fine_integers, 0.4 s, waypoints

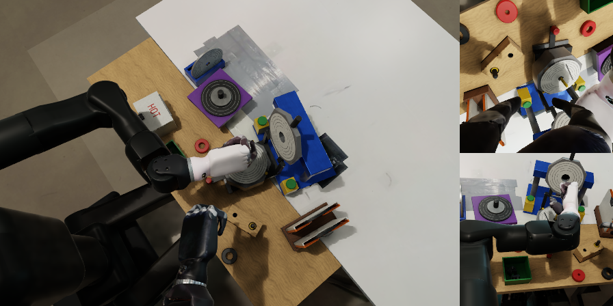R 386 -117 226, 40 23 -89, 19 93 32, 31, tips -19 82 182, -20 131 191, -27 87 128, -44 92 126, -64 97 121. L 551 2 175, 72 52 -45, 62 -78 9, 20, tips -2 105 163, -4 150 168, 13 111 115, 30 104 112, 46 110 111. Camera 399 -187 917, 13 24 -96, 85 -52 -1
38585,-11715,22599,3562,27088,4022,3148,-1930,8172,18180,-1965,13129,19099,-2681,8711,12799,-4427,9194,12559,-6398,9717,12101,55143,218,17508,-23104,-8744,-14622,1991,-215,10530,16268,-363,15048,16812,1264,11106,11493,2976,10437,11202,4582,10986,11148

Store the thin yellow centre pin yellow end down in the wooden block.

38609,-11715,22608,3570,27085,4016,3836,-1930,8232,18164,-1968,13072,19094,-2680,8712,12796,-4427,9194,12559,-6397,9717,12101,51780,-3945,10970,-21507,-6733,-16252,2534,-215,10528,16268,-362,15009,16806,1264,11106,11493,2976,10437,11202,4582,10986,11148
